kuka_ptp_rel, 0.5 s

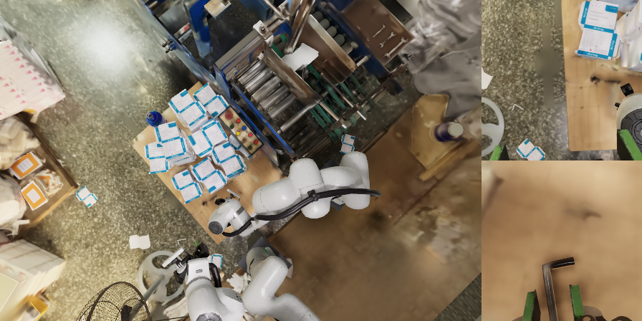R joints 44 40 16 -102 -29 125 152, 347 177 19, 8 -29 -95, -96 -29 1, 30. L joints 6 -60 7 -148 2 116 14, 342 387 475, 46 1 -89, -3 -100 -3, 88. Camera 380 50 1466, 5 -6 -100, -74 -68 0

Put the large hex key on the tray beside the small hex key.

R: PTP_REL {A1 2.20, A2 -0.20, A3 -2.66, A4 -0.08, A5 2.09, A6 0.84, A7 -1.28}
R: GRIP(0.1)
